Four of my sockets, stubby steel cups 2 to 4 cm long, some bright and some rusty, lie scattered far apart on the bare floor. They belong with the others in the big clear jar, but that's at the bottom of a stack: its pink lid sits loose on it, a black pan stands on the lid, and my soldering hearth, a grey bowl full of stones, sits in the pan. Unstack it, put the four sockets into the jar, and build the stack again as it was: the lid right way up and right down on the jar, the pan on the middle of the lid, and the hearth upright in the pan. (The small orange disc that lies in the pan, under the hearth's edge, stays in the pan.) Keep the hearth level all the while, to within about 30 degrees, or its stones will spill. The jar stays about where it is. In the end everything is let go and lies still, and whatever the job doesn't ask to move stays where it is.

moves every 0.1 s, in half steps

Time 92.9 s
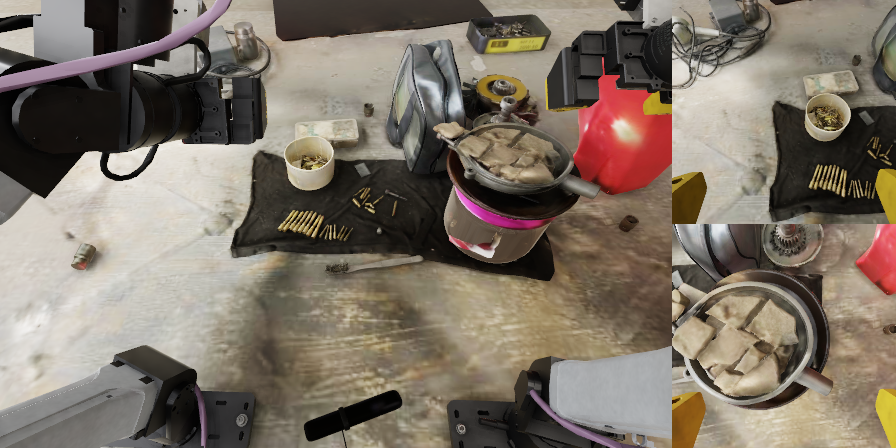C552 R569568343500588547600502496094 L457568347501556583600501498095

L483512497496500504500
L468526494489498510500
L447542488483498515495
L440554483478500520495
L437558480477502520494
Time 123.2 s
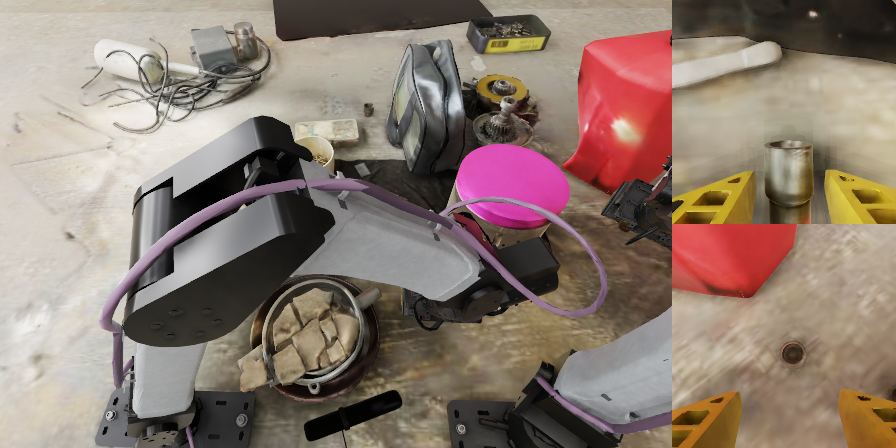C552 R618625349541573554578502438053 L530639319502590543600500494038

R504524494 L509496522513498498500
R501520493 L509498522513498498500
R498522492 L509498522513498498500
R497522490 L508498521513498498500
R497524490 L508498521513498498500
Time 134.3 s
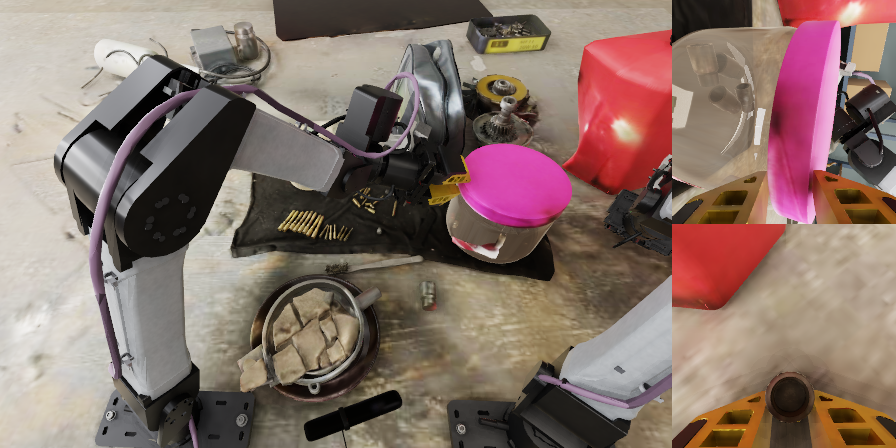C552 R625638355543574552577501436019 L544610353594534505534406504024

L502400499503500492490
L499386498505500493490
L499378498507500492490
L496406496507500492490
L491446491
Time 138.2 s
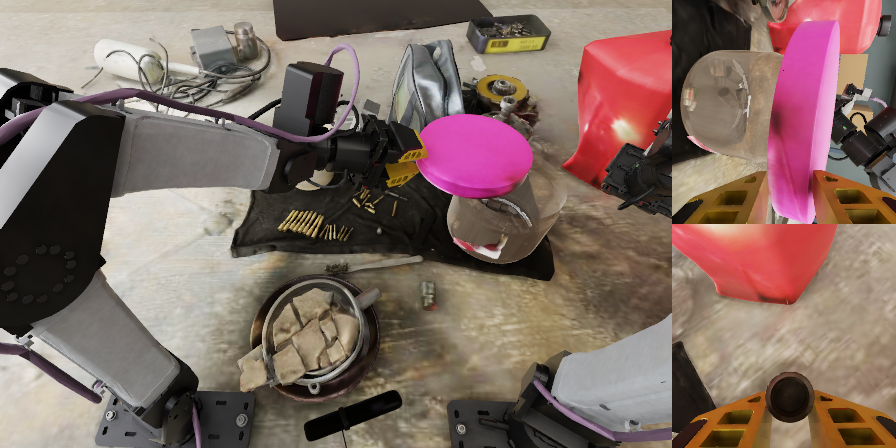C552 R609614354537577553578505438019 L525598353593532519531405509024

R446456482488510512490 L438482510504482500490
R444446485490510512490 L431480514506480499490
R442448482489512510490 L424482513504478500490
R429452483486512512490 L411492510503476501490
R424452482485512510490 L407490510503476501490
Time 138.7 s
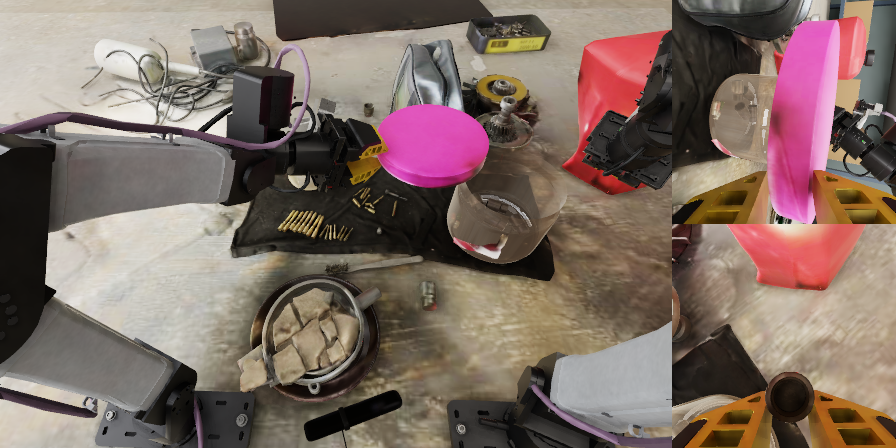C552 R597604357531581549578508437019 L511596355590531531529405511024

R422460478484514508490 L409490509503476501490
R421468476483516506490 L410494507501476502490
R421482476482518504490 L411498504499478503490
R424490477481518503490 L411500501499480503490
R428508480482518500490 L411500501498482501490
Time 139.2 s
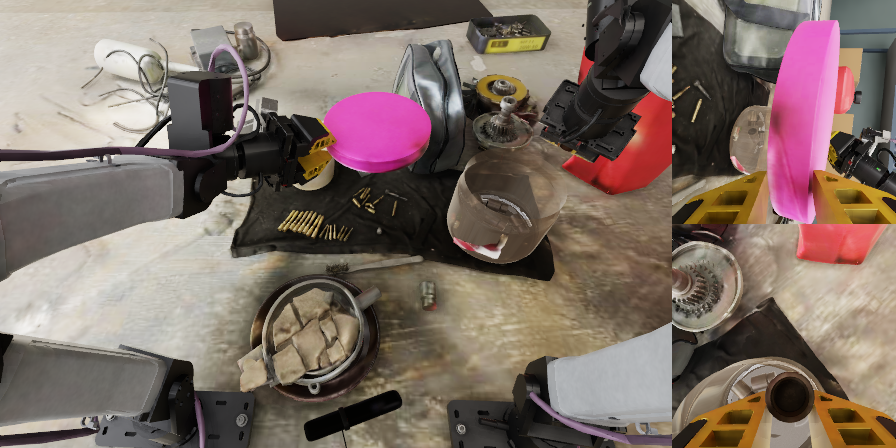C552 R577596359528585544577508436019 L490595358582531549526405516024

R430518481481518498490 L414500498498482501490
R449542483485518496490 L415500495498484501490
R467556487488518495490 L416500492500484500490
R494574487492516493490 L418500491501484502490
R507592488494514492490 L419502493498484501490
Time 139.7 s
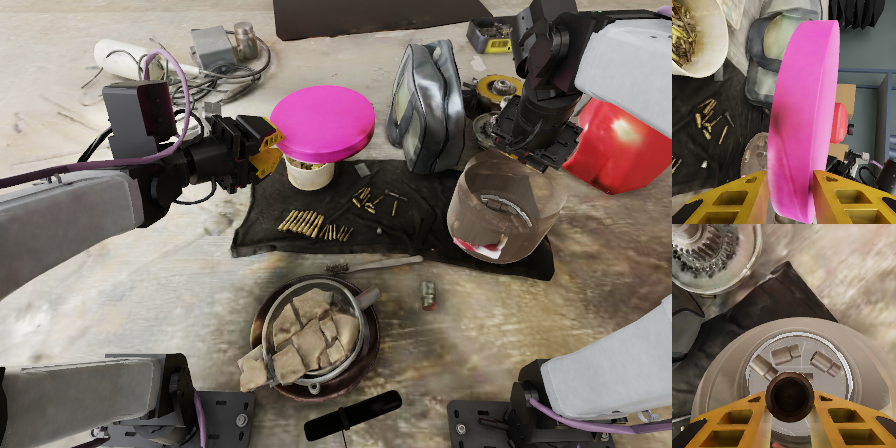C552 R566605359529588537574504433019 L472594360572531562523405520024

R514596493496512493490 L423500493498486501490
R515584499499508494490 L428500493498488501490
R513558505504506494490 L448500490498494501490
R515546504504506494490 L462498490500496500490
R513540500504506494490 L471496490502498499490
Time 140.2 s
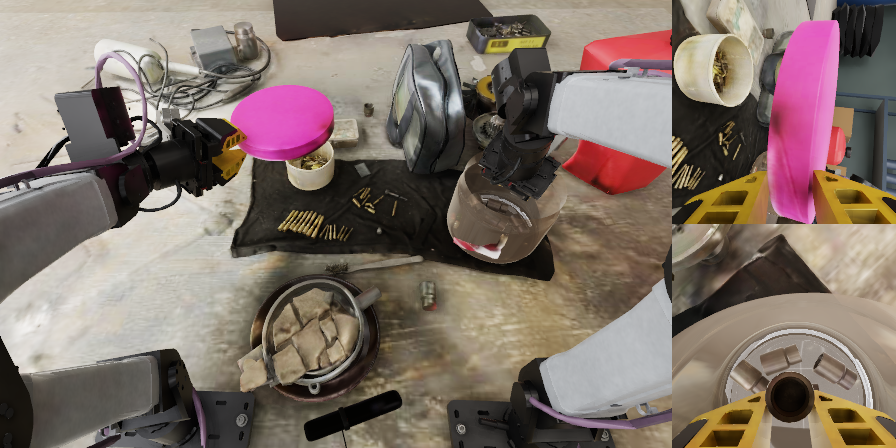C552 R566618360530589535573503432019 L459595361566532569521405524024

R513542496499506494490 L471494492503498501490
R513542491496506493490 L476494492503498501490
R515536490496506493490 L480494492
R516528488496506493490 L487492491503500501490
R515526486496506493490 L488492493
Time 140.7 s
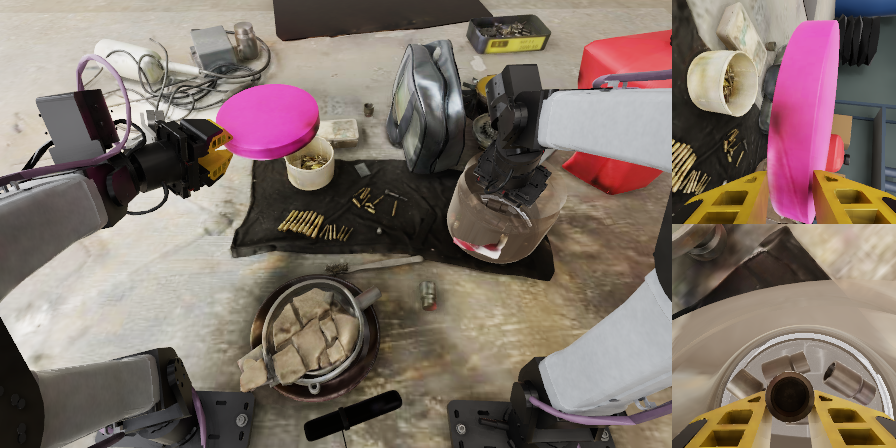C552 R566624361530588537573504432019 L453595361563531571520405524024

R516526483496506493490 L489492492500500500490
R515530481495506494490 L488492493
R517532480494506492490 L488492493500500500490
R516526483495506494514 L491490495
R517520480495506494514 L496488496
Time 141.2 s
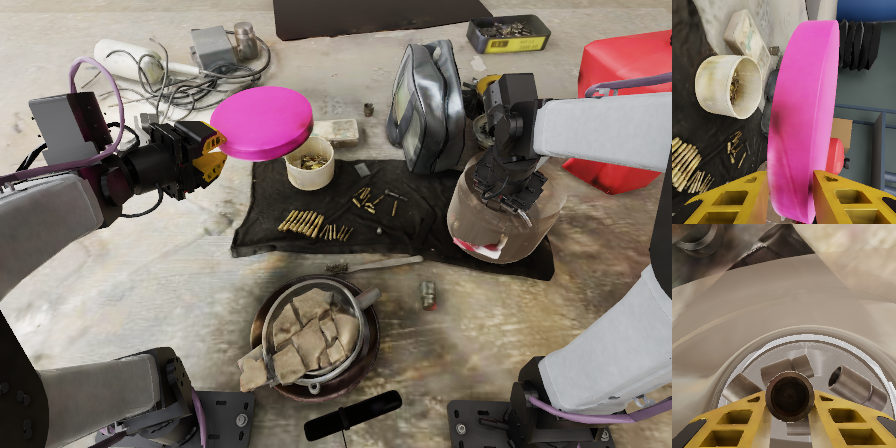C552 R566627362530588538573505432025 L451596361561532572519405526024

R517514480495506494512 L498488496
R515514477492506493500 L498486496
R514516475490506494500 L498486496
R514516475490506494500 L498486496
R514516475490506494500 L498486496
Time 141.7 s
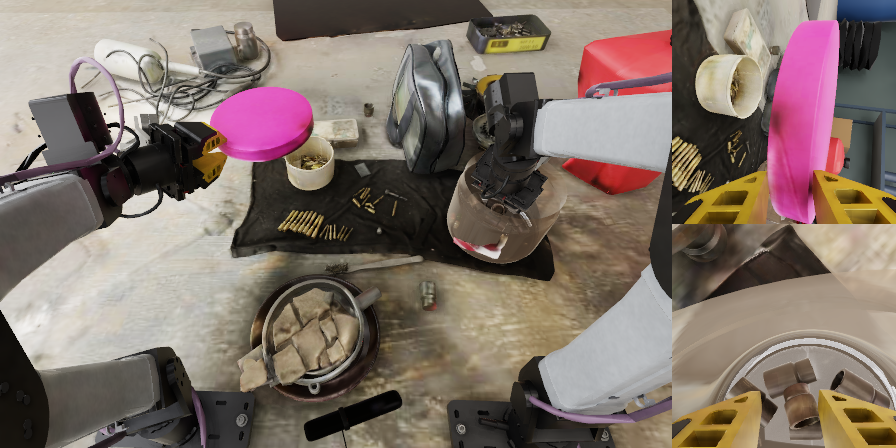C552 R566626362530587539573506432031 L451596360562532572519405526024

R514516475490506494500 L498486496
R514516475490506494500 L499486498
R514516475490506494500 L500486500
R513514476490504494500 L500490500
R509512478491504495500 L500494500
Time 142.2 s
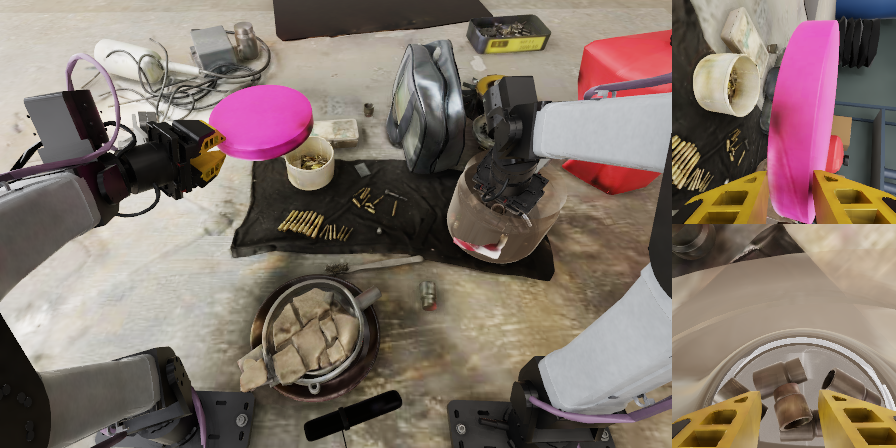C552 R567627361532587537572502431031 L451595360562532571520405525024

R507508483495502498500 L500496500
R505506488 L500494500
R505506491 L500494500
R502502495 L500494500
R500502496 L500494500
R500502496 L499496503
R500502496 L499496503
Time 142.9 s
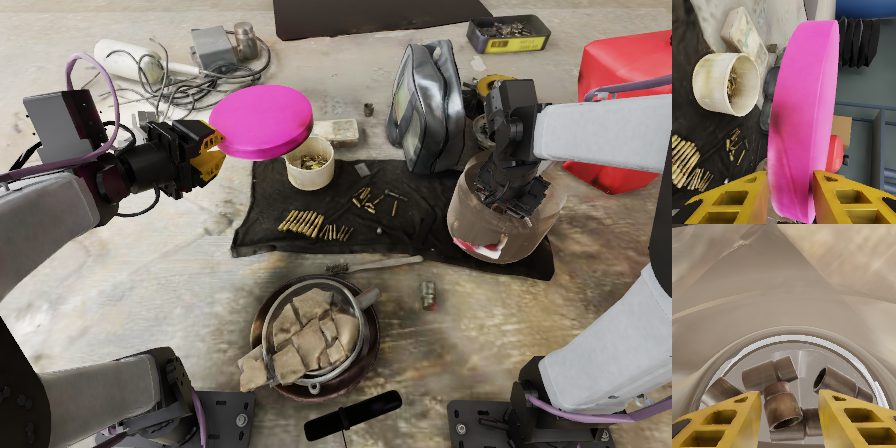C552 R568628360533588535572501430031 L451594360562531572520405525024

R500502496
R500502496
R500500496
hold
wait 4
R498472496
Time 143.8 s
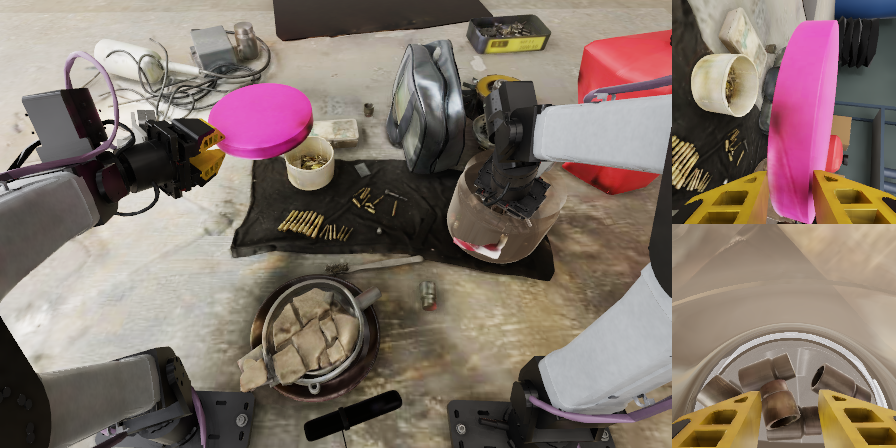C552 R568629359533588535572501430031 L451594360562531572520405524024

R497446495
R493402495
R489362501506500499500
R496348496506502499500
R501358479
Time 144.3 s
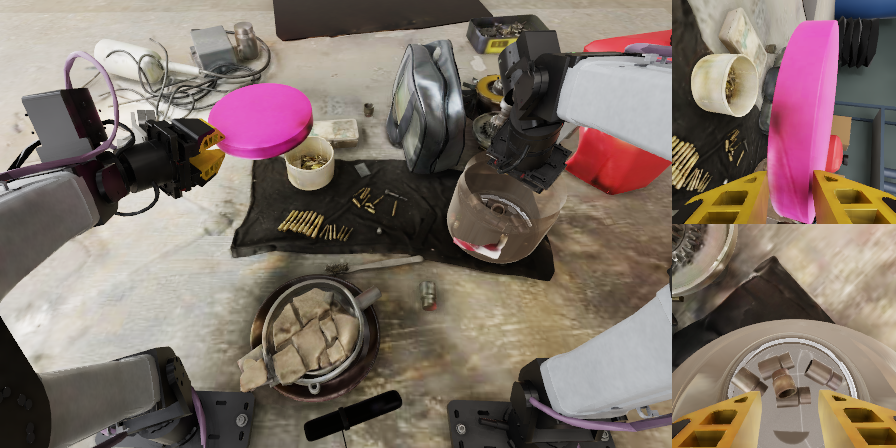C552 R568609360533587536571502430031 L451594360562531572520405524024

R522398463494502501500
R541428453490504503500
R560460450490504503505
R565476455493502504505
R560490464496498506505
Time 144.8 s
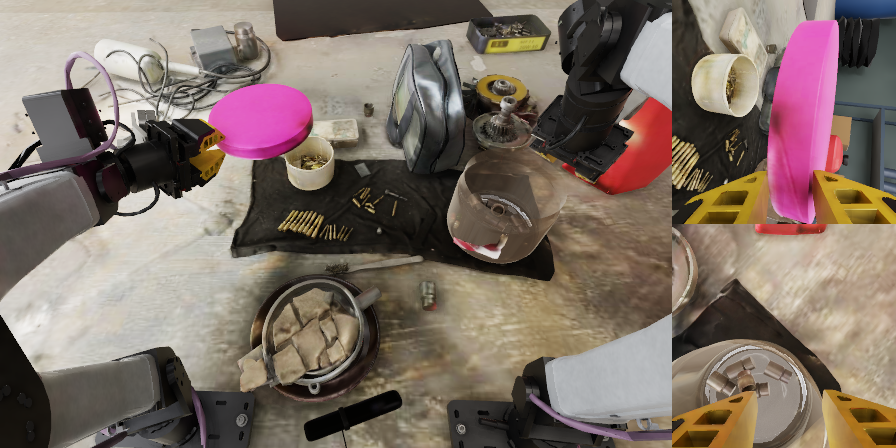C552 R579599352536588530565499424036 L451594360562531572520405524024

R558502469499496507500
R557518470500494504500
R556524477503492505500
R556522486506492504500
R558518491510492502500
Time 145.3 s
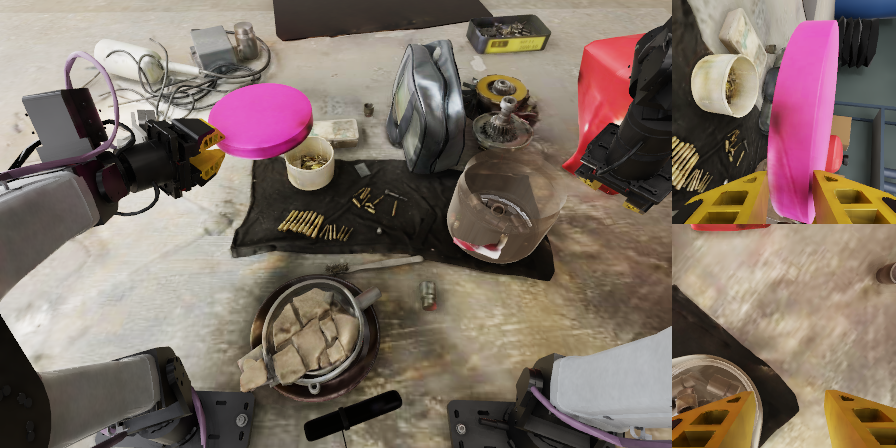C552 R594605342534591523562497421038 L451594360562531572520405524024

R558518496512492501506
R560518495513492500506
R561518497513492498506
R562520499513492498500
R563522500513492496500
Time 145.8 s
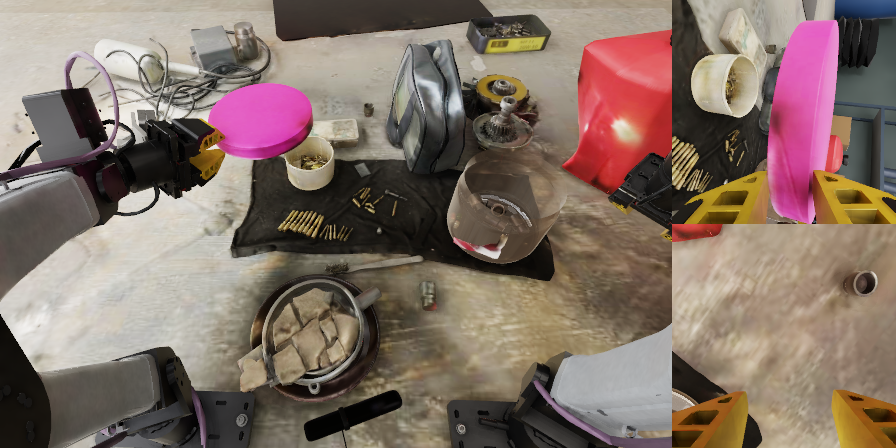C552 R607611335535591523559498419046 L451594360562531572520405524024

R564526499512492496500
R564534499512492496500
R567534500512490496500
R565532501511490495506
R563526505511490495506
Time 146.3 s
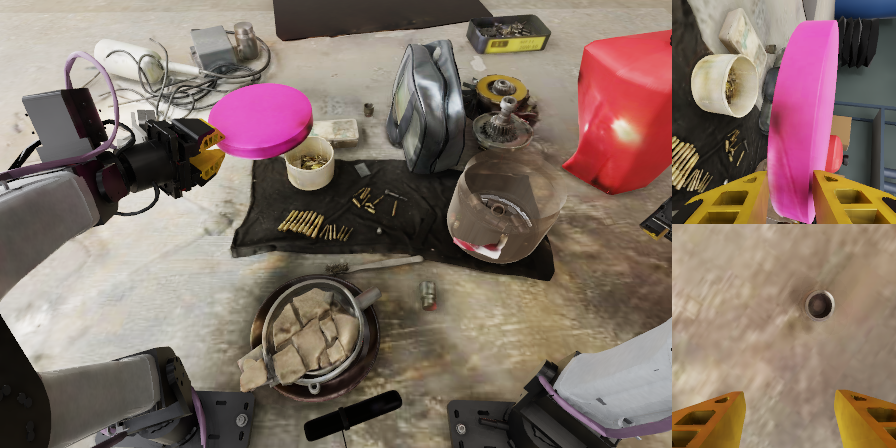C552 R620620329536591523556498417050 L451594360562531572520405524024

R548518512511490495500
R543514515511490495500
R536512514511490495500
R535512512511492495500
R528510511509492496500
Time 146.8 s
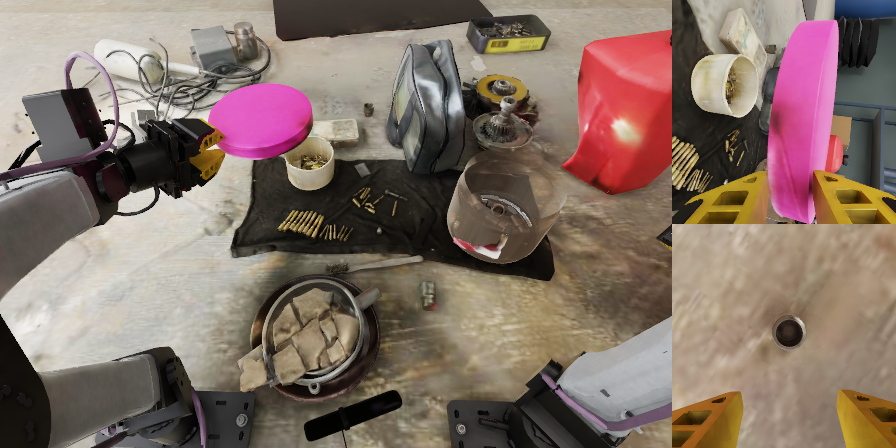C552 R627623326538590524556499417052 L451594360562531572520405524024

R525508514509492496500
R519504515507492496500
R519504515507494496500
R518506514508494498500
R520506513508494498500
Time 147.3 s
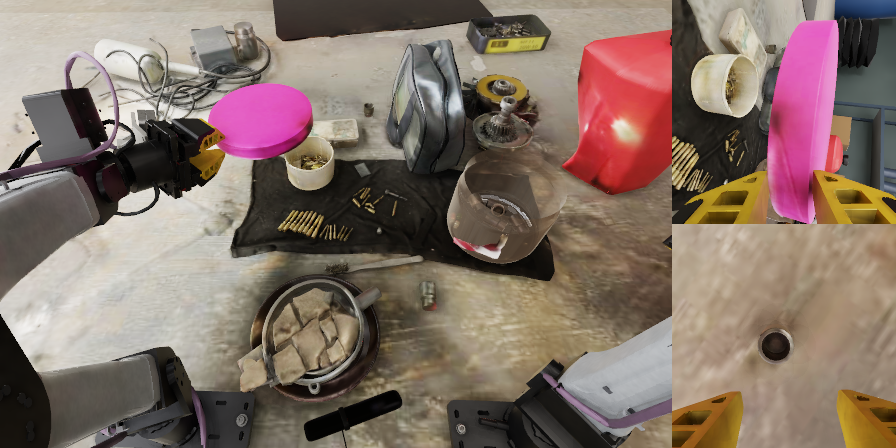C552 R630625326539589524556498417052 L451594360562531572520405524024

R519506511508494498500
R512504514508494498500
R508500516508492498500
R504500518508492498500
R504500518506494499500
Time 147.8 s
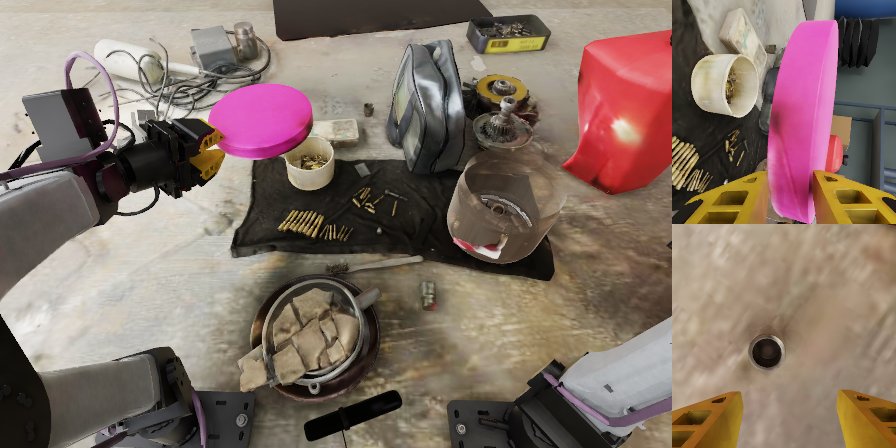C552 R631626325539589525556498417052 L451594360562531572520405524024

R503500516506494499500
R503498516506494499500
R503498516506494499500
R503498516506494499500
R503498516506494499500
R503498516506494499500
R505498515506494499500
R504498512504496500500
R504498507
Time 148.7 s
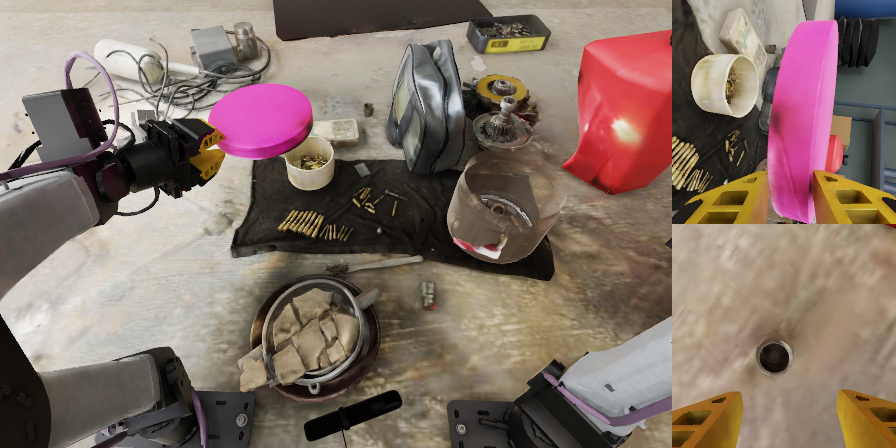C552 R631626327538588527558500419052 L451594360562531572520405524024

R503496505
R504496504
R504496504
R504496504
R504496504
R504496504
R504496504
R504494503
R504494503
R504494503
R509512509
R512528514
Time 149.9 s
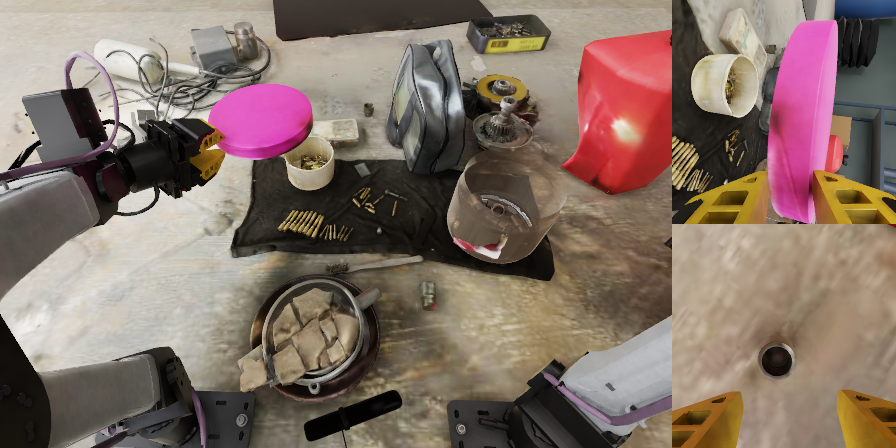C552 R632627327538588528558501419052 L451594360562531572520405524024

R511526513
R509528513
R506526513
R506532513
R500530509
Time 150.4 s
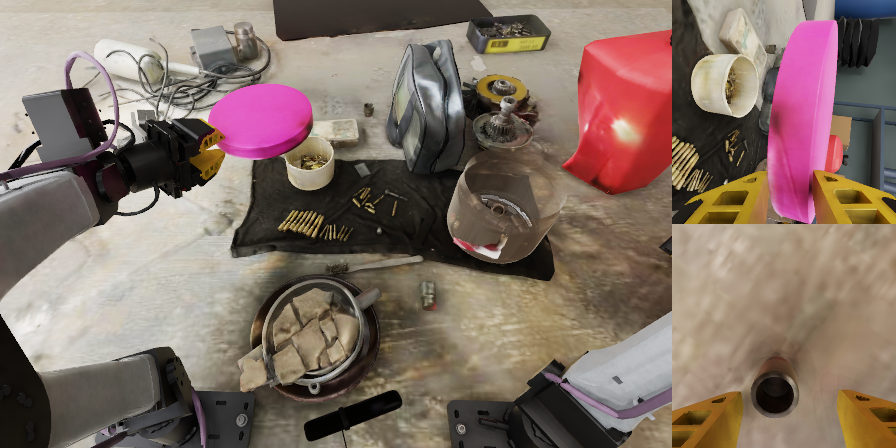C552 R635633329538588528558501419052 L451594360562531572520405524024

R497526508
R497520508
R495522509
R495524509
R494520505
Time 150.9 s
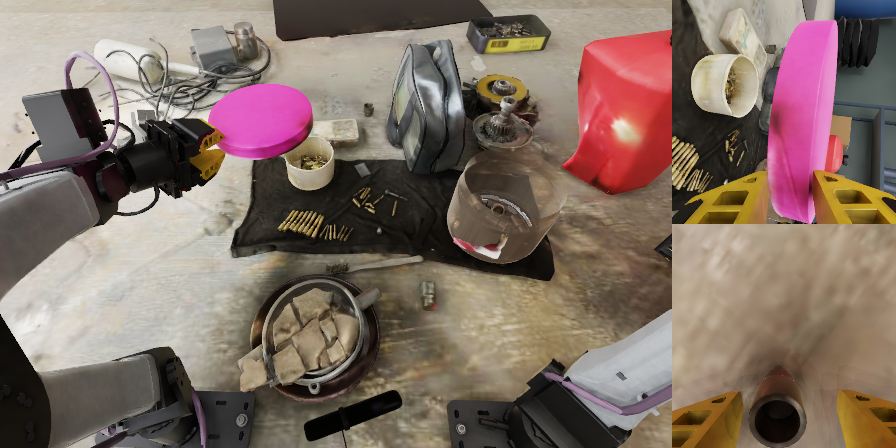C552 R636636331539588529559501419052 L451594360562531572520405524024

R493518504
R493516504
R492514502498502501491
R489514501498502501491
R488512499498502501495
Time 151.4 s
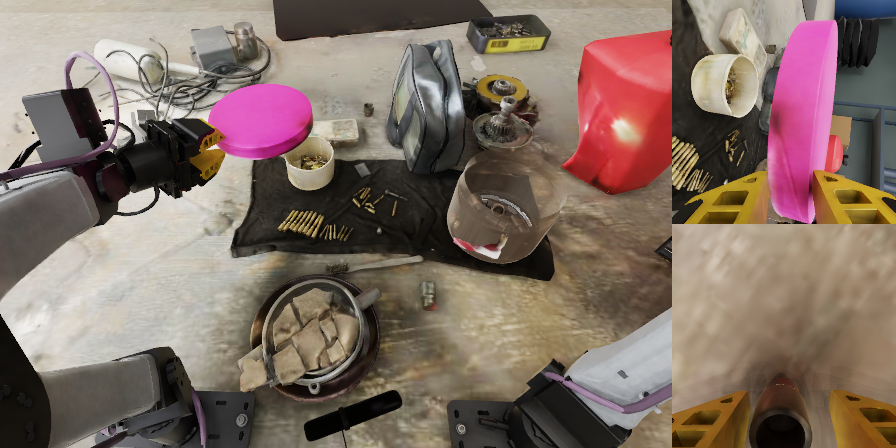C552 R636637332539587529559501419044 L451594360562531572520405524024

R488510499
R490510498
R490508498
R488508499499502503460
R488510499499502503460
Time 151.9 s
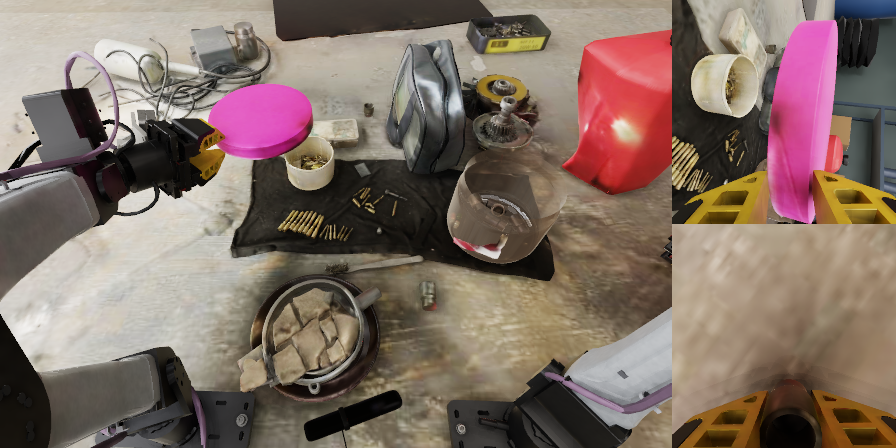C552 R636637332539587530559501419022 L451594360562531572520405524024

R490510498497502504479
R490510498497502504478
R490508498496502502478
R490508498
R490508498
R488510499
R490510498
R490508498
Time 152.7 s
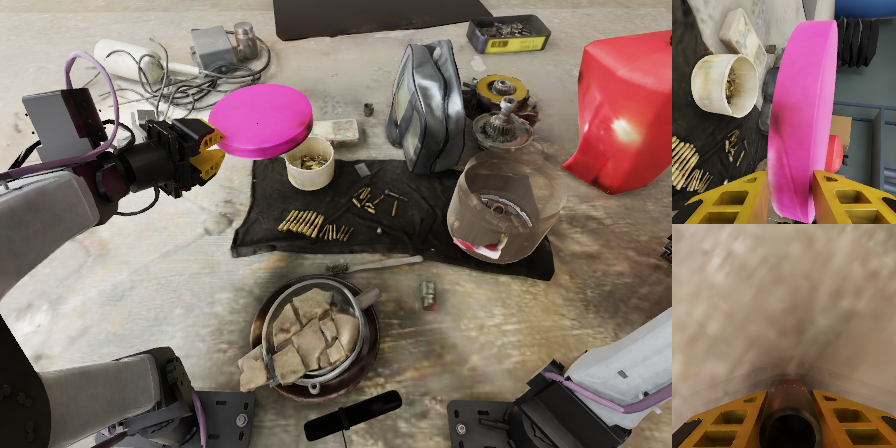C552 R636637332540587529559500419023 L451594360562531572520405524024

R489510496
R490508498
R490508498
R490510498
R490508498
R490510498
R490510498
R490508498
R479484490
R470460484
R449430483497494504490
R436402487499488503490
R427406500499476503490
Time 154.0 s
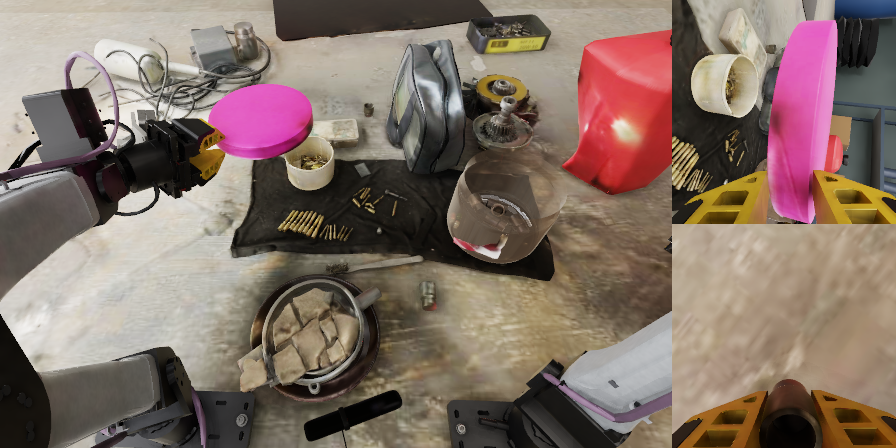C552 R631628330539587530561500421023 L451594360562531572520405524024

R424422509496468504490
R423434520494460505490
R422436523494456505490
R423432525496454502490
R423428525498454501490
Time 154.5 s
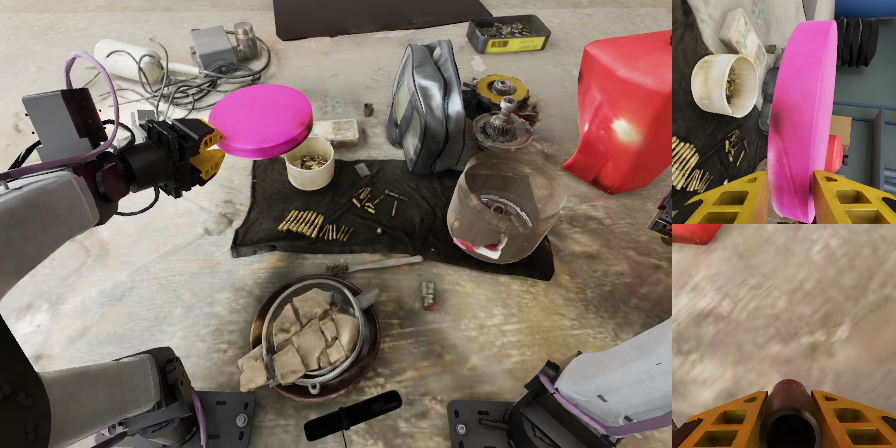C552 R618617335529589536578500438023 L451594360562531572520405524024

R421428525498454501490
R421428525499454503490
R418432523499452503490
R415436522501452502490
R410440522501450502490
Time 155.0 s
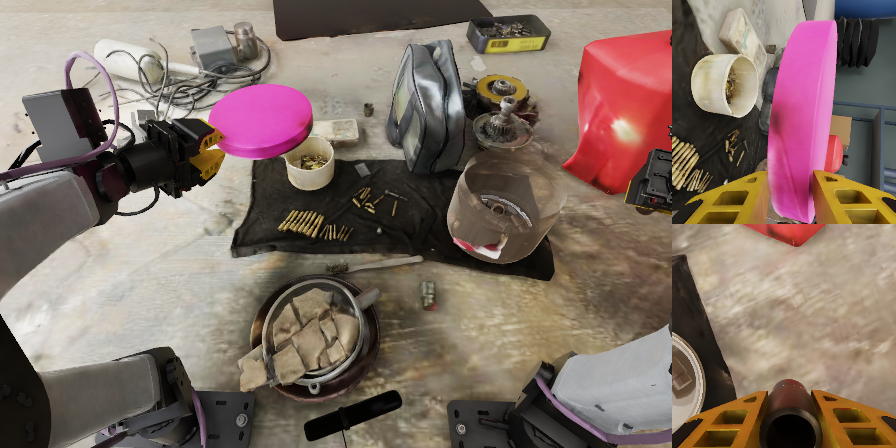C552 R606607341518589541592500460023 L451594360562531572520405524024

R409442523501450502490
R409446523501448502490
R409450523503448501490
R406456522503446501490
R406460522503446501490
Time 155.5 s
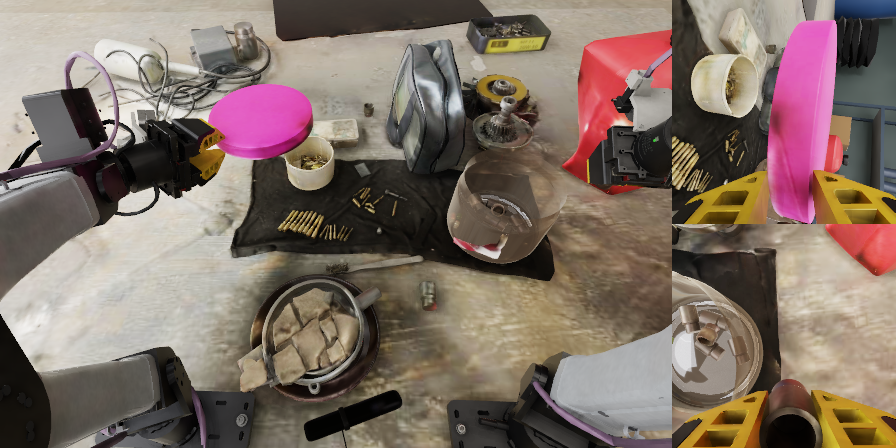C552 R588600348502590544600500494023 L451594360562531572520405524024

R405466524505444502490
R406472526505444502490
R406482526504444503490
R406486526504446503490
R409494527504446504490
